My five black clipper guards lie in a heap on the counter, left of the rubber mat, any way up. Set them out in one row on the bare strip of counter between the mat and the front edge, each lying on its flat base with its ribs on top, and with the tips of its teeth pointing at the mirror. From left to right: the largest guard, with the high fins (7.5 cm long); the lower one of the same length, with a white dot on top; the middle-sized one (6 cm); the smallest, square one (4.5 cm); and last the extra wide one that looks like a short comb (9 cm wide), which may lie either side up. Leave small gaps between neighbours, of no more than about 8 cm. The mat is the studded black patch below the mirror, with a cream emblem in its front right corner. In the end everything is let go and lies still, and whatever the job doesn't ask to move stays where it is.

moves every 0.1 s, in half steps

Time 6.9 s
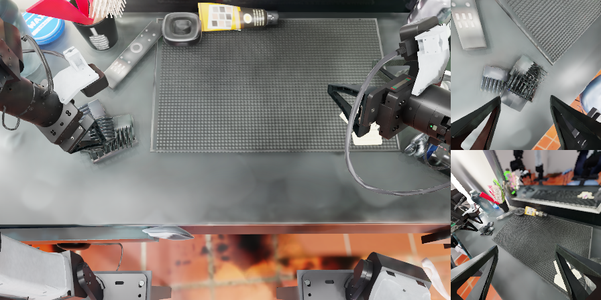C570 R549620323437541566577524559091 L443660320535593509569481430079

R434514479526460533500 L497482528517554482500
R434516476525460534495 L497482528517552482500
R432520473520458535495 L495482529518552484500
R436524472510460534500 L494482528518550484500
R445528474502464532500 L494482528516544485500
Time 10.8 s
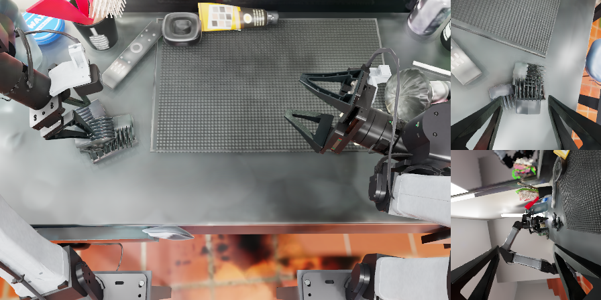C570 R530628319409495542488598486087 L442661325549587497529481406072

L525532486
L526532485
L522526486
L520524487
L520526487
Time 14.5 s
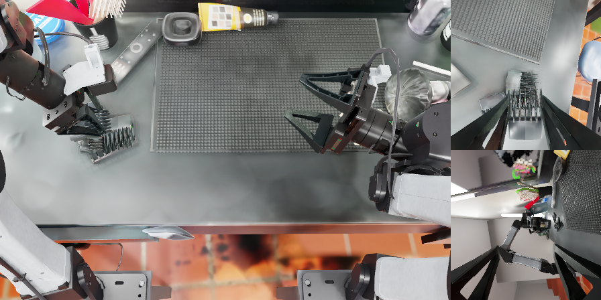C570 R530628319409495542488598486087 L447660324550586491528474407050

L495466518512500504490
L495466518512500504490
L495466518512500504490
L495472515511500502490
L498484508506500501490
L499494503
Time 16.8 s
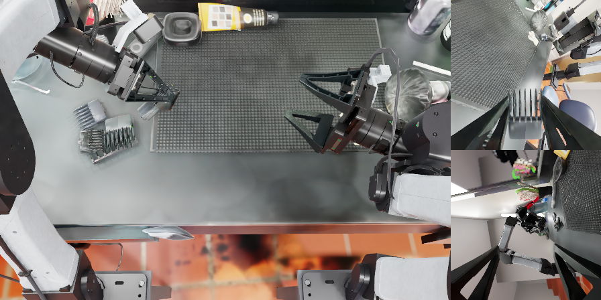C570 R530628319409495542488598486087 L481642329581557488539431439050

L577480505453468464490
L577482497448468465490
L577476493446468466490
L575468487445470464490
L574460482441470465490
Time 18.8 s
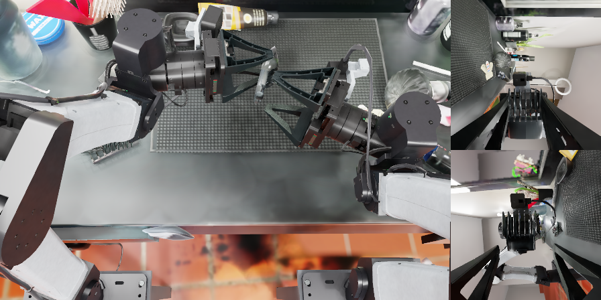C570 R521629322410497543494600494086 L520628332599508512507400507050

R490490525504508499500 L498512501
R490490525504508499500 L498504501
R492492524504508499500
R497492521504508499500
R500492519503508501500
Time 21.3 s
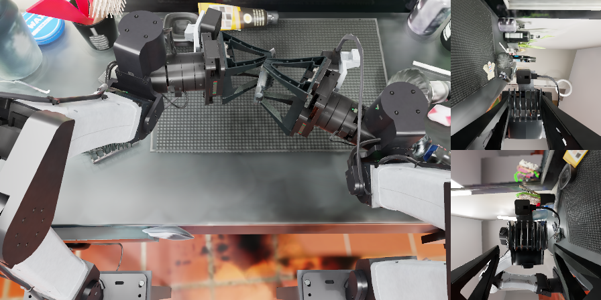C570 R518628326412497547494600496086 L520629332599508513507401508050

hold
hold
hold
hold
R500500500500500500460
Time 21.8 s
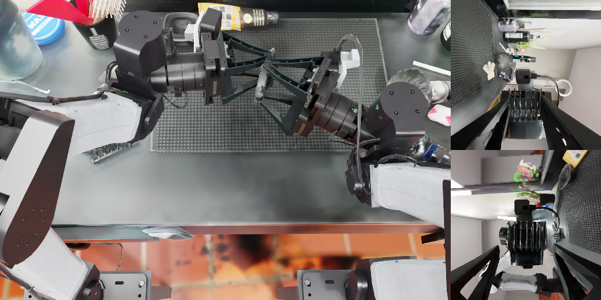C570 R518628326412497547494600496076 L520629332599508513507401508050

R500500500500500500460
R500500500500500500475
R500498500500500500490
R500498500500500500491
R500498500500500500491
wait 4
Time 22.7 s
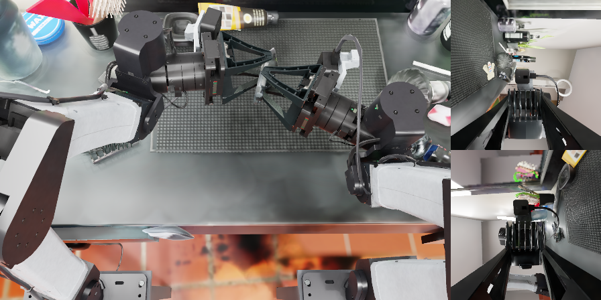C570 R518629326412497547494600496050 L520629332599508513507401508050

L500500500500500500538
L500500500500500500538
L500500500502500499521
hold
hold
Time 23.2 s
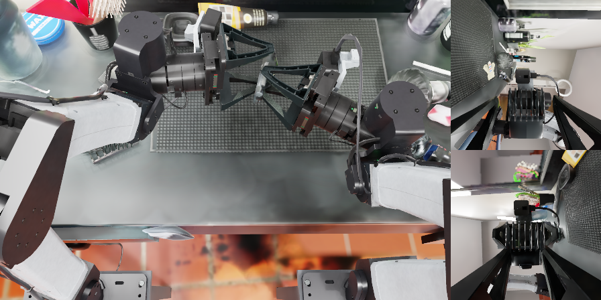C570 R518629326412497547494600495050 L520629332599508513507401508087

hold
hold
hold
L484500498
L467500497
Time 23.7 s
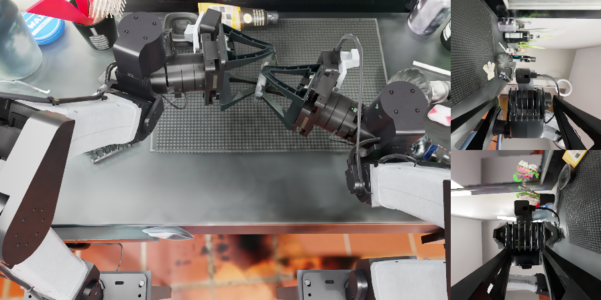C570 R518628326412497547494600496050 L519630332599508513507401508087

L445500493497500502500
L425492492501500504500
R486510490498498487490 L417494490501500516500
R474522481497496473490 L417494490505502526500
R475506483510494475490 L442478495520504520500
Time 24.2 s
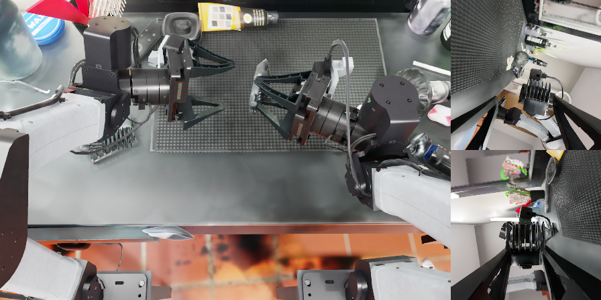C570 R516633323411508545502599486050 L504639329596525513520408533087

R472498487520494468490 L449462514540506521500
R468514488513494461490 L443470518534506530500
R459518481515492454490 L430482524530502538500
R461514487521492452490 L425488532535502542500
R463518491519494452490 L425498535531500544500
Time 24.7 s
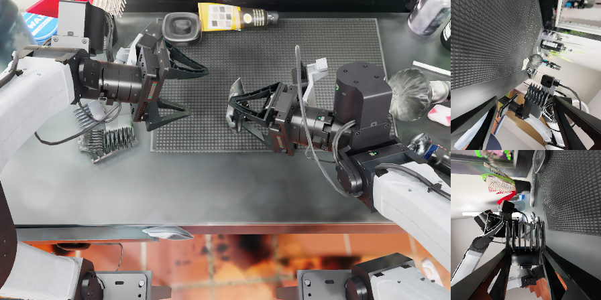C570 R508638317413533536529594485050 L491640327588547511541416535087

R464522492516496451490 L422510534522500548500
R465524494513496451490 L418520532514498551500
R465524494512498452490 L415526531510498551500
R466526496509498451490 L414528530505496552500
R466534496506498451490 L412528529501496552500
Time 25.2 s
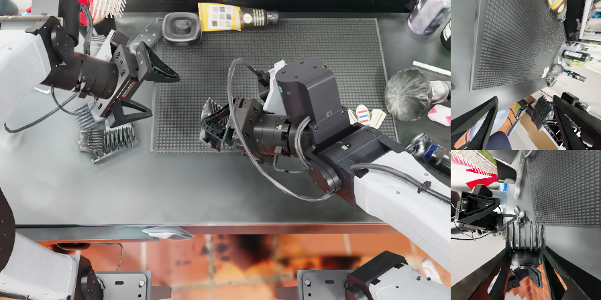C570 R499642311425559531559580491050 L476646328569572510564433538087

R468542495503500450490 L410530527499494553500
R468542495503500450490 L408530527497494554500
R468542495502500448490 L407530522495492554500
R466540496503500450490 L404528522493492552500
R465540494503500450490 L404528522492492553500
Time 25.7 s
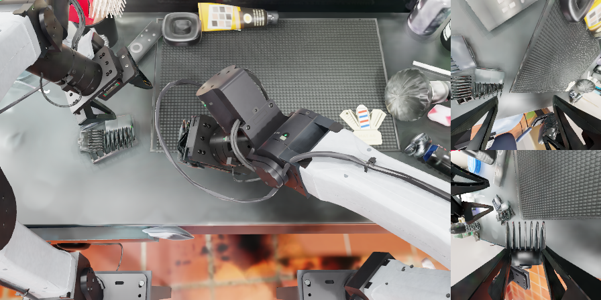C570 R491649305447581525583555495050 L461654330542590506580459544087

R467540493502502451490 L403528520490492554500
R466540491502502451490 L402526519490490554500
R464540492500504452490 L399526518490490554500
R463542491500504452490 L399524518490488554500
R462546489501504454490 L399524518488488555500
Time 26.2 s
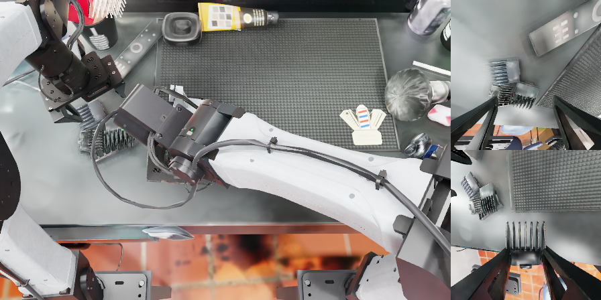C570 R483655300477595520597524500050 L446661331512599498587490549087

R466550491501504458490 L423512514493488540500
R470556494502506463490 L449498514498492525500
R480560499503506472490 L469488515503494515500
R488560500504508481490 L479486516503494508500
R497550502503508486490 L484486515503494505500
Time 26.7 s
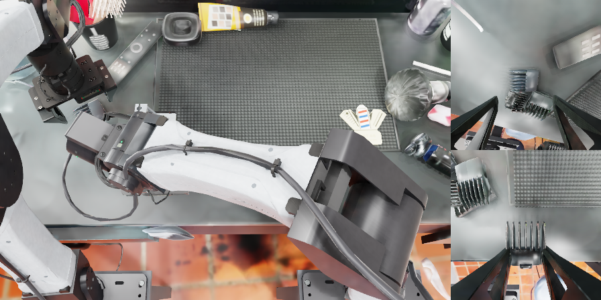C570 R478664298496598520600504502050 L440663332499600495586503551087

R499546503502508492490 L487488516503496505500
R499542503501506494490 L490490511
R501542502501506494490 L493496504
R509546499500506493490
R512550497499506491490
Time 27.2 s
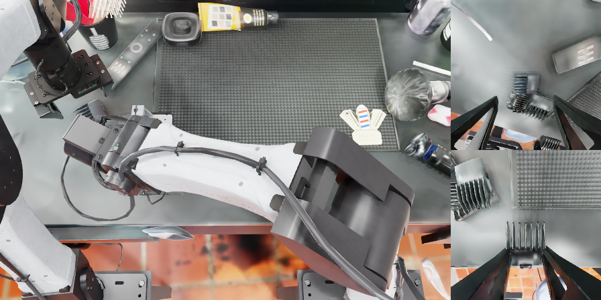C570 R475666299494597522600506502050 L439662333497600497585504552087

R517554493498506489490
R521558491497506488490
R521554491497506488490
R521548491497506488490
R521542491498506489490
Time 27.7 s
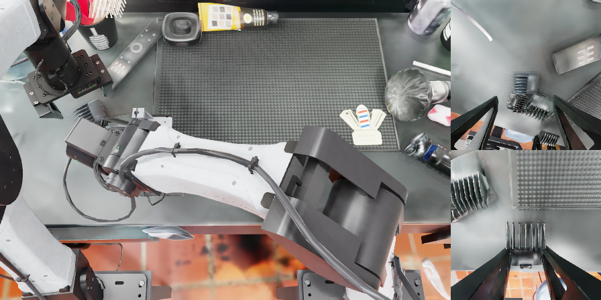C570 R475669299494598521600505502050 L438662333497600497585504552087

R519540492498506489490
R521540491498506489490
R519538492498506489490
R517532493497506492490
R509518496
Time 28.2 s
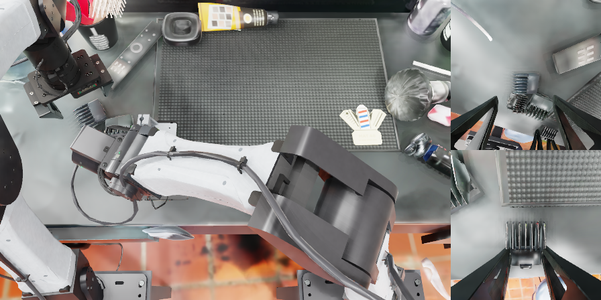C570 R478673298499598520600501500050 L438662333497600497585504552087

R504506499
hold
hold
hold
hold
R500500500500498500524
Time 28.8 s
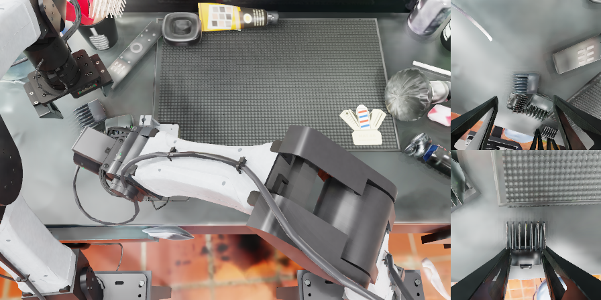C570 R478674298499598521600501499054 L438662333497600497585504552087

R500498500500498500524
R500498500500498500515
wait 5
R497490502 L502518499
R493482504 L502536496502502499500
R487466506 L503548491
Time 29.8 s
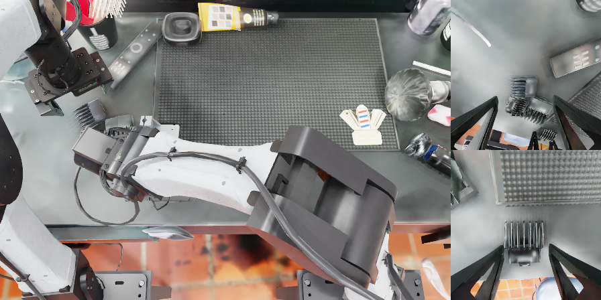C570 R479674297501598520600500499073 L438663335497600500585503552087

R477448513 L504558476492502498500
R471440514503500505500 L502552475491502497500
R474442512504500507500 L505540478492502498500
R480450510504500507500 L503530479493502497500
R484454508503500508500 L504526481494502499500
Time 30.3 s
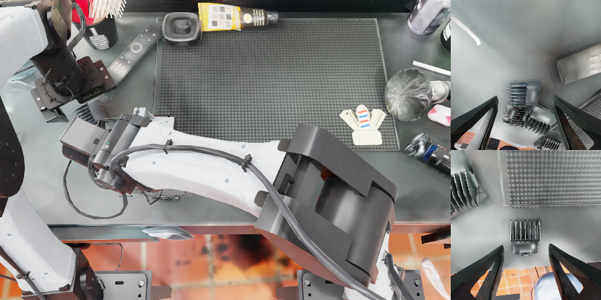C570 R478668298503598519600498499073 L438669334497600499585503552087

R482452509503500508500 L504526481493502497500
R482450509504500509500 L505526478493502497500
R479450509505500511500 L504528481493502497500
R482450509504500509500 L504526481494502499500
R482446509505500511500 L503526479494502499500
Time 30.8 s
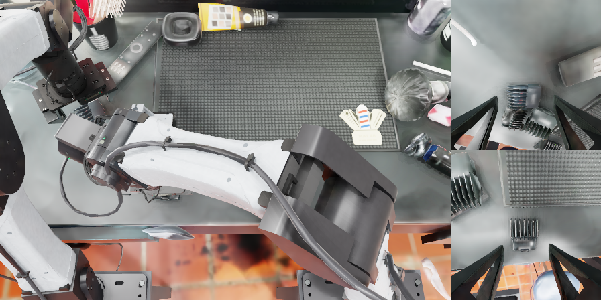C570 R478665298504598519600496499073 L438670335497600499585503552087

R479452509505500511500 L505522478493502497500
R482458509505500511500 L505520478493502497500
R482458509505500511500 L504518481493502497500
R482460509505500511500 L504518481493502497500
R482460509505500511500 L503514483
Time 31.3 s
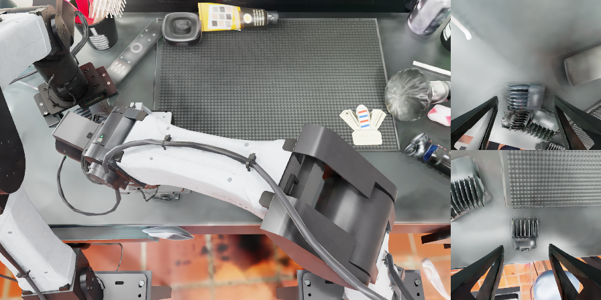C570 R477664298503598519600497499073 L438672333497600497585504552087

R484462508505500511500 L502510489
R487466506504500509500 L502504496
R491476504503500508500
R495488503
hold
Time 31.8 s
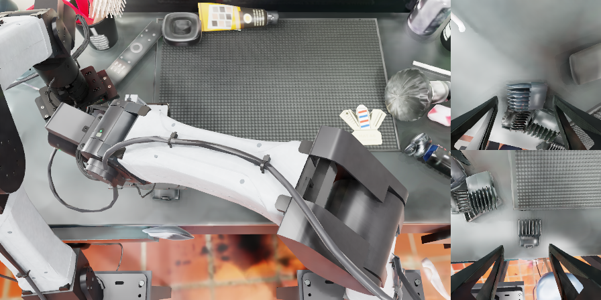C570 R475659299499598521600501499073 L439673332497600496586504551087

hold
hold
L498500501501500502460
L498500501501500502460
L499500498500500500483
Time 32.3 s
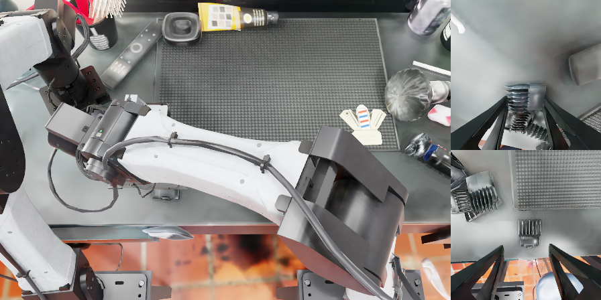C570 R475659299499598521600501499073 L439673332497600496586504551056

L501500497500500500493
L499500498500500500492
L499500498500500500492
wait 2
L499492503
L499484506
L499468513
L499452520
L498420523507500500490
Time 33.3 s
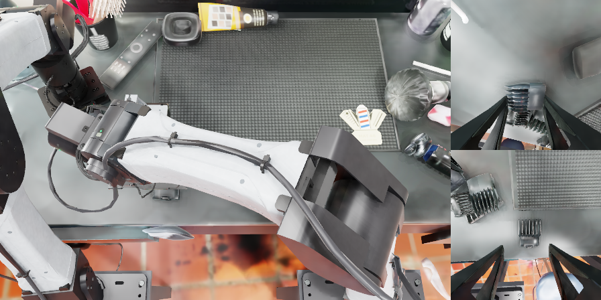C570 R475659299499598521600501499073 L439671330498600492586506551056

L499396517511500502490
L499412520514500503490
L496430531518500502490
L498454530516500502490
L498464523513500501490
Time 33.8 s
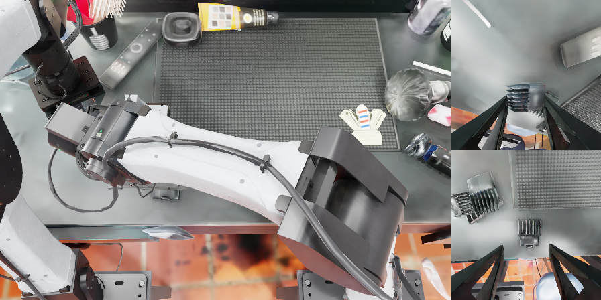C570 R475659299499598521600501499073 L439663330498600491586506551056

L498466523513500501490
L498466523513500501490
L499468520513500501490
L500476514508500502490
L500488507
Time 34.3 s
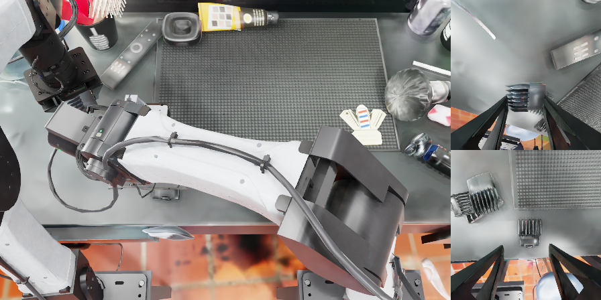C570 R475659299499598521600501499073 L438659332498600497586504551056

hold
hold
hold
L517494501511506491490
L534488501524510482490
R509492513490506511500 L550484496532516472490
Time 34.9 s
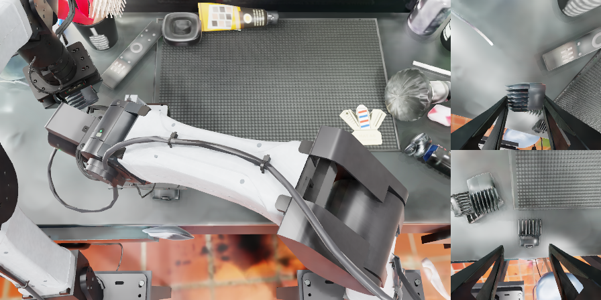C570 R475659299499598520600502499073 L440656335501600507587496550056

R517484530482510524500 L562488486530518469490
R523474542474514534500 L566494483527520465490
R522466545473514539500 L567498482526522464490
R517468537470512541500 L570498483528522463490
R514472529468510542500 L570496483529522464500
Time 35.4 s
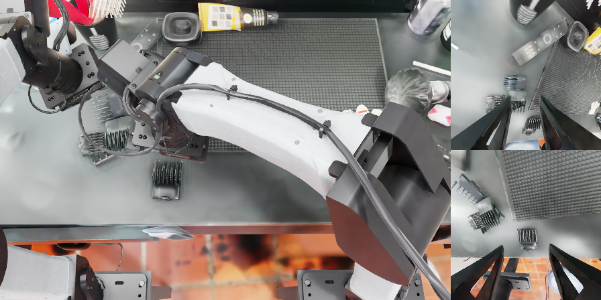C570 R481654310479598508596522484073 L450651335521592532588467535045

R512472530466508544500 L569496481526522464500
R511470528466508544500 L569496481526524464500
R500500500500500500500 L500500500500500500500
R500500500500500500500 L500500500500500500500
R498500497 L495500510
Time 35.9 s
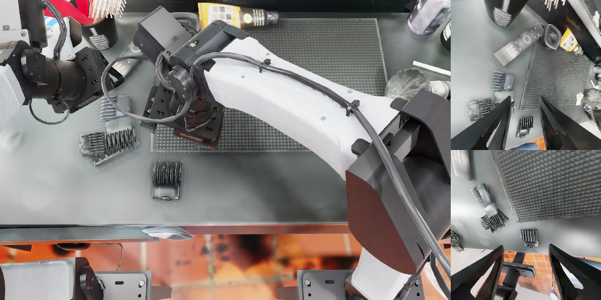C570 R484652313468595499592531478073 L455648335531585542586456526045

R505500508 L503506508
R505500508 L502510499
L503510498
L503510498
R502500503 L488522482487504506508
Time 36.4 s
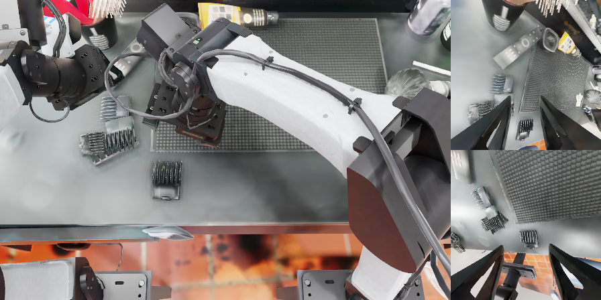C570 R484652314468595499592531477073 L455648336531585543586455525047

L473536465474506512508
L460544457467510519509
L449542466470512524505
L448540467471514526507
L445540467470514527505
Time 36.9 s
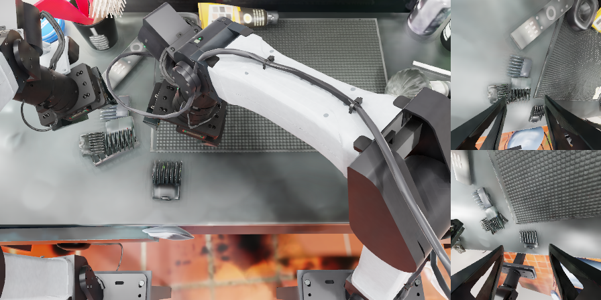C570 R485652314468595499592531476073 L449654326524595521591470530061

L458530480480512520500
L459528481480512518506
L462526479478510517506
L461530477478510517500
L471524485485508514500
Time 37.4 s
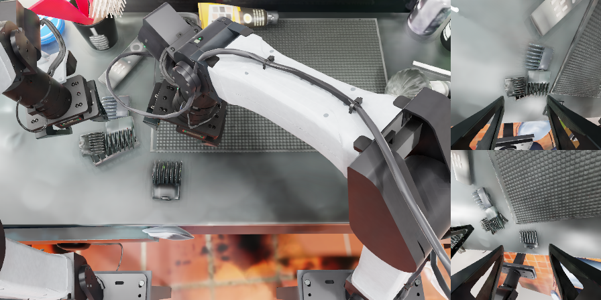C570 R485652314468595499592531476073 L443658321516598507595483527068

L472520487486506512505
L476518485485506510505
L477520486485504510500
L478518488487504509500
L478516488487504509500
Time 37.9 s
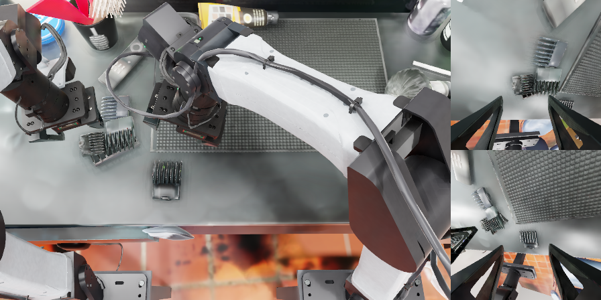C570 R485652314468595499592531476073 L440660319512599500596489525072

L478518488487504509500
L478518488487504509500
L482514490488504508500
L487512494496548505500
L490508499503592501500
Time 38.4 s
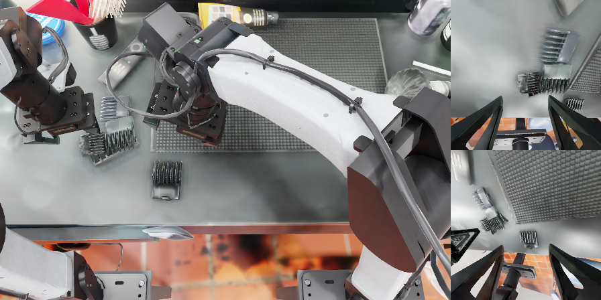C570 R485652314468595499592531476073 L438661317508600496599493515072

L492508498506626498500
L493508500506644498500
L494508499508652497500
L494508499508656497500
L496510498508658497500
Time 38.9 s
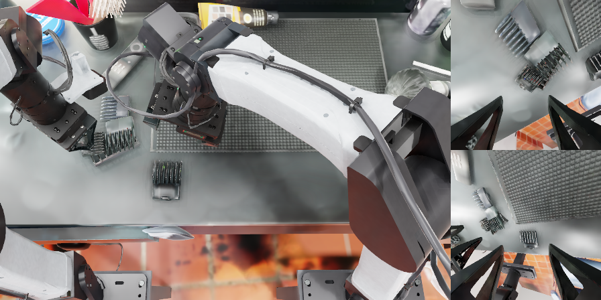C570 R485652314468595499592531476073 L436661317507600497575493435072

L496510498508660497500
L498508497503618498500
L498508497499574498500
L499508498497538499500
L500508500497520499500
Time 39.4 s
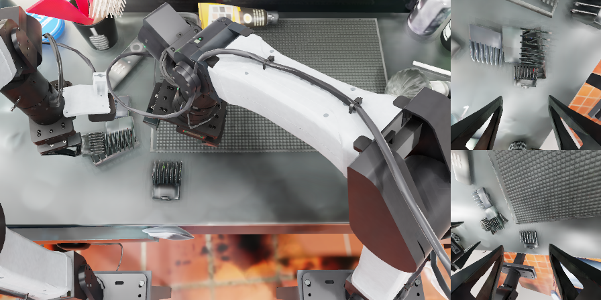C570 R485652314468595499592531476073 L436662318507600497528495404072

L500508500497510499500
L500508500497506499500
L500508500
L500506500
hold
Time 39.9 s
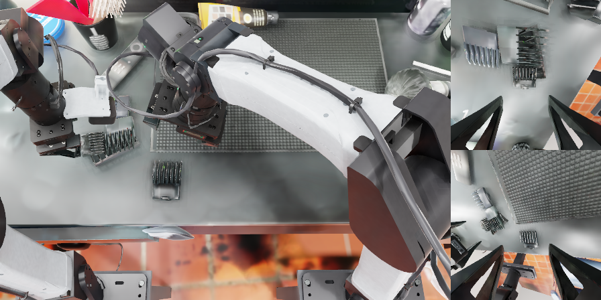C570 R485652314468595499592531476073 L436663318507600496525494403072

hold
hold
L508506505492498491494
L514512510485498481494
L516524506486498483500
L516528502494496487500
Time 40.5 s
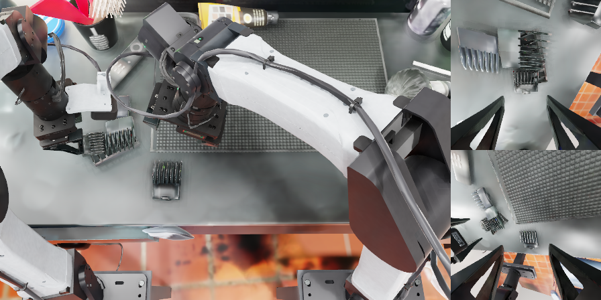C570 R485652314468595499592531476073 L437665319512599489524486404067

L512524497499496491500
L510518493500496493500
L512522485496498493500
L511526481494498494500
L512530475494498494500
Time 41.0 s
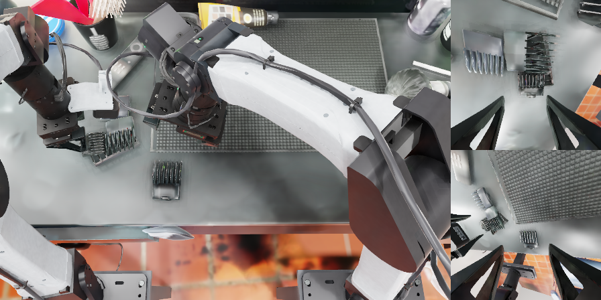C570 R485652314468595499592531476073 L437667321513599491524488404067

L514532474494498494500
L514530474493498493500
L514524477493498493500
L514520477491498494500
L512516478494498494500
